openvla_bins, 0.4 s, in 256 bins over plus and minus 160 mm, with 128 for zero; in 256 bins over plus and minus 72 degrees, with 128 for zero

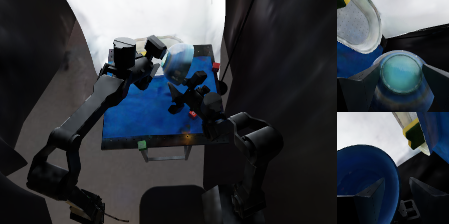R 17 -117 795, -66 -70 27, -51 69 52, 37. L -25 -180 732, 57 -46 68, 39 -57 -72, 59. Camera 817, -1 -42 -91

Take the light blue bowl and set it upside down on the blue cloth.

132 133 126 128 128 128 108 128 128 127 128 128 128 149
